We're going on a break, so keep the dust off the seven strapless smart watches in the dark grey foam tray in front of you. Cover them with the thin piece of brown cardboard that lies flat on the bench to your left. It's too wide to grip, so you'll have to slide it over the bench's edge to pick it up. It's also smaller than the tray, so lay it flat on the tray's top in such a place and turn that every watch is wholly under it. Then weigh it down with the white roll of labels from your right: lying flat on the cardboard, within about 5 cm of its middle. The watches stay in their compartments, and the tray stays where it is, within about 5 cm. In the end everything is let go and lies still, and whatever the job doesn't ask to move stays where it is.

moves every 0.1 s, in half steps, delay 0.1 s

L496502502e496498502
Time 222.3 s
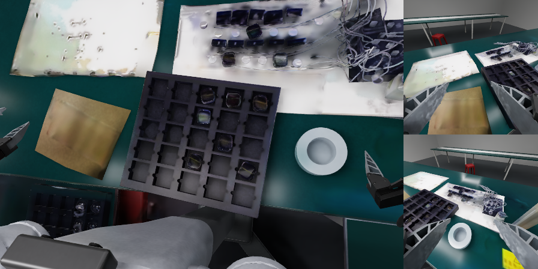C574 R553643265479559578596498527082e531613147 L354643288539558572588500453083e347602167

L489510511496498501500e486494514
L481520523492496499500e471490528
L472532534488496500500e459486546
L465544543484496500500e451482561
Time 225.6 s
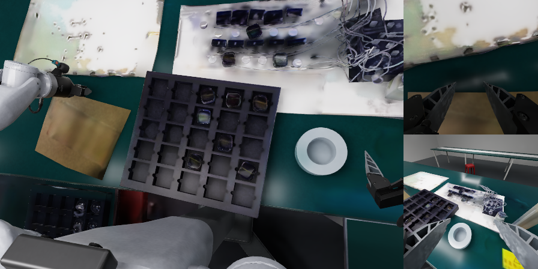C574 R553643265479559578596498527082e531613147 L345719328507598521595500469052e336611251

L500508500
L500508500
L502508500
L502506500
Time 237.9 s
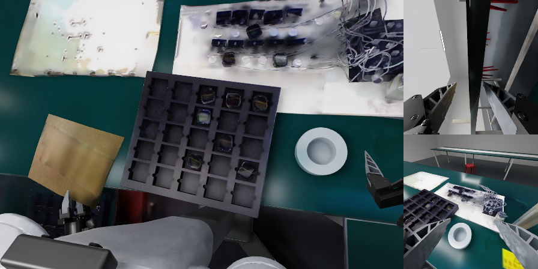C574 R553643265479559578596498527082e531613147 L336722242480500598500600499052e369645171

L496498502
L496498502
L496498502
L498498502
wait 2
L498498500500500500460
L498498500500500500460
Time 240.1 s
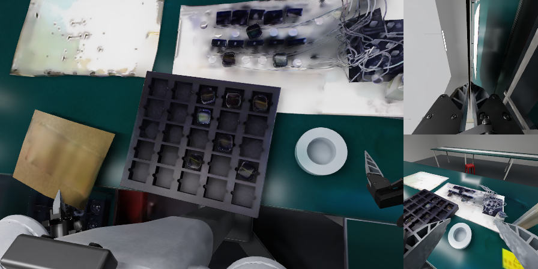C574 R553643265479559578596498527082e531613147 L338699243482500598500600500002e365624160

L549416518500520500498
L557420521500522500498
L536452514500514500498e500460488
L513484504e509490493
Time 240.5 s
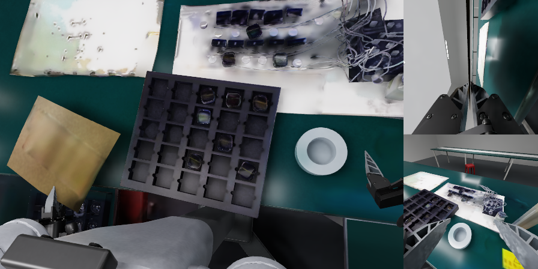C574 R553643265479559578596498527082e531613147 L346687246494500600500600500002e364614157

hold
hold
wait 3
L512502513502504498498e498506502
L546514541501514492498e493522509
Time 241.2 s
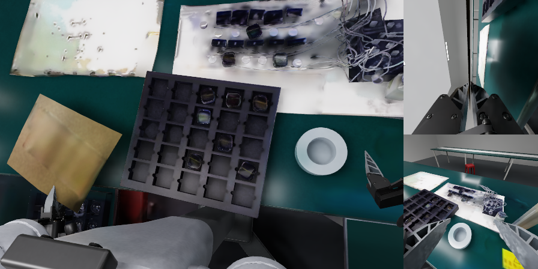C574 R553643265479559578596498527082e531613147 L348687248496501600501600499002e363615157

L591526577500526484498e486540520
L639526607499540478498e478556531
L679516622499554478498e473568544
L709500622502566484498e471576556
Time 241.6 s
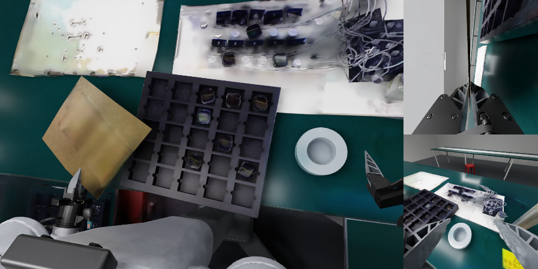C574 R553643265479559578596498527082e531613147 L379693268528503596514599493002e360625164

L724484608503572494498e468578569
L725470584506576503498e468574579
L717462553510578513498e469566585
L691462528513574523498e473556586
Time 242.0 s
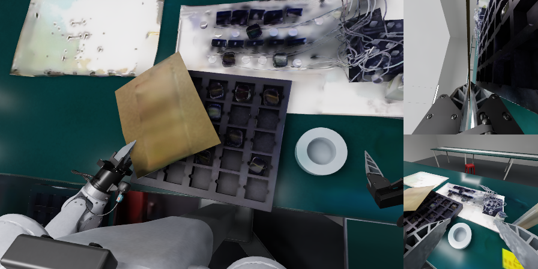C574 R553643265479559578596498527082e531613147 L418691281569504572505599489002e355637176

L654468508516566530498e474544584
L615480499516554534498e478532577
L582490495516542532498e482522567
L552494495515532524498e486514550
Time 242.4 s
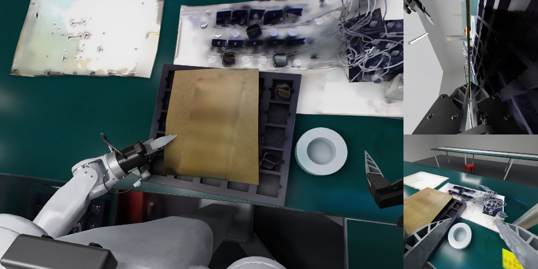C574 R553643265479559578596498527082e531613147 L443688281590518541479598501002e350645190

L528496496510518515498e492508531
L510498501505506505498e496502513
L504498499
hold
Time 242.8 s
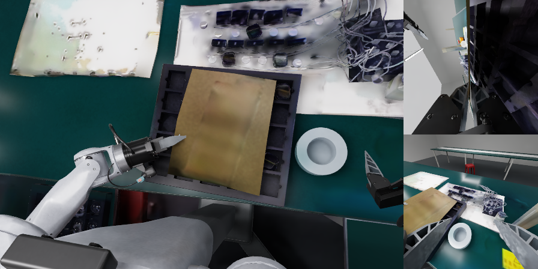C574 R553643265479559578596498527082e531613147 L447688281591522534474596508002e349646195

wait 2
R500502502e504498501
R503508506498496498500e515494508
R508516513493492495500e530486516
R511524521489488491500e546480526
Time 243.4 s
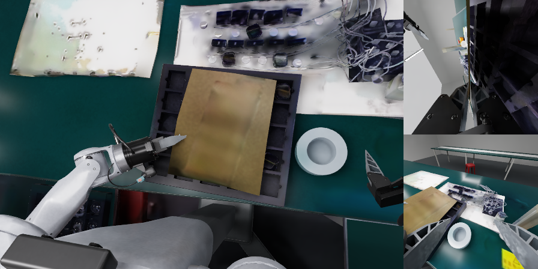C574 R554644266479561576596497529082e535612149 L447688281591522534474596508002e349646195

R510532529487484490500e557474539
R509542537486480488500e567470550
R508550543484476486500e573468563
R504558548480472486500e576468577
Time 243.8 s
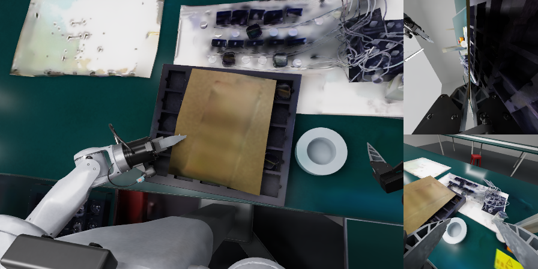C574 R557652273476570567591492542082e546607158 L447688281591522534474596508002e349646195

R499566553480468484500e576468591
R493574557480466484500e572472604
R483582559478466485500e565476615
R475586560478464483500e556482624
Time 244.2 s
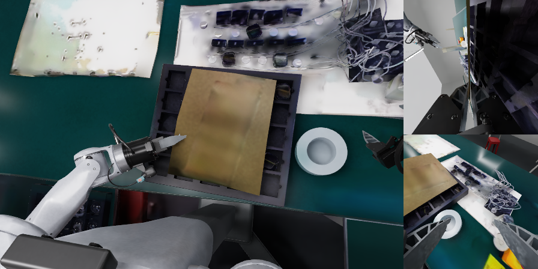C574 R556668285471583548576489564082e560601180 L447688281591522534474596508002e349646195

R467592559478460483500e545490631
R457596554478460485500e531500635
R448598551480460484500e519508633
R441596546482460486500e506516628
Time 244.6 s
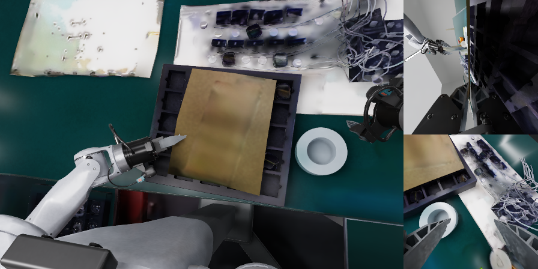C574 R549686296472592528555491583082e566601204 L447688281591522534474596508002e349646195

R436594538482460488500e495520622
R436588532485462490500e486524613
R435580529487466492500e479526602
R438574520489470491500e475526588
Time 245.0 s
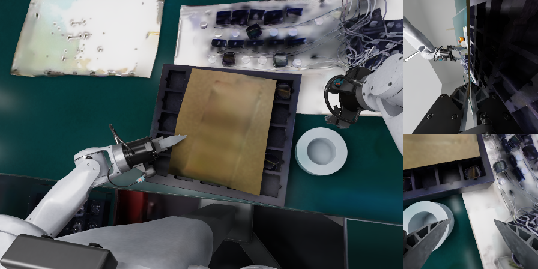C574 R538703302474596512532497595082e564605225 L447688281591522534474596508002e349646195

R443564513491472493500e475526572
R451550510493478495500e477522557
R462538505496484497500e481518541
R476522503498490498500e487510524
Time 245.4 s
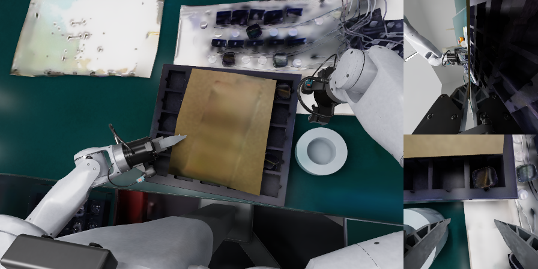C574 R530711304476597506519499598082e561609234 L447688281591522534474596508002e349646195

R490510499e493506511
R498504500
hold
hold
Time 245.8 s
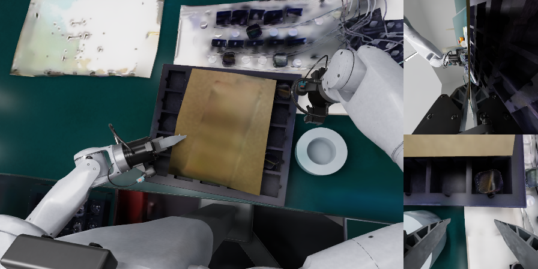C574 R529712304476597504518500598082e560610237 L447688281591522534474596508002e349646195

hold
R492504499
R485508496
R477512493
R473512491
R477510493
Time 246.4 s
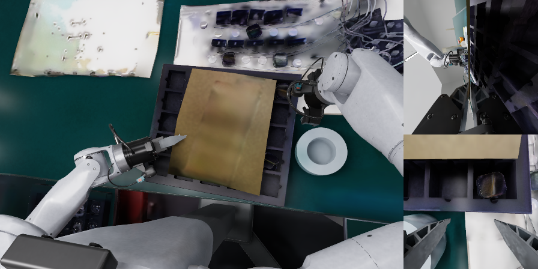C574 R525714303476597505518499598082e559610237 L447688281591522534474596508002e349646195

R477506493
R473502491
R477500493
R471500492
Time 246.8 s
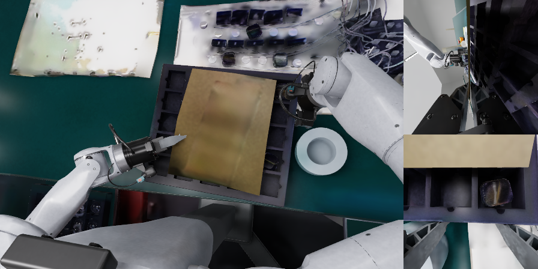C574 R523715302478597505519499598082e559611237 L447688281591522534474596508002e349646195

R458500489
R462500489
R462500489
R460500489
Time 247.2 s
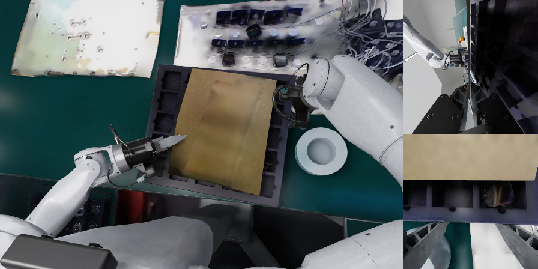C574 R519715301478597505519499598082e559611237 L447688281591522534474596508002e349646195

R462500489
R482488488
R501476490
R525444491498514502500
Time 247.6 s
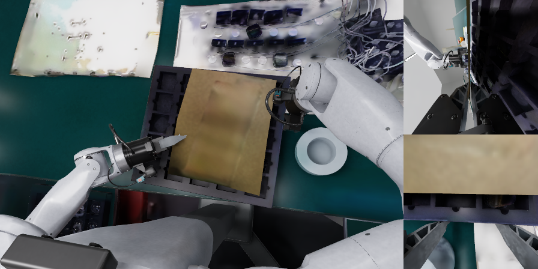C574 R516712298476597504519501598082e561609234 L447688281591522534474596508002e349646195

R548420494500528500500
R558406499502536500500
R558402497504538499500
R536438499504524499500
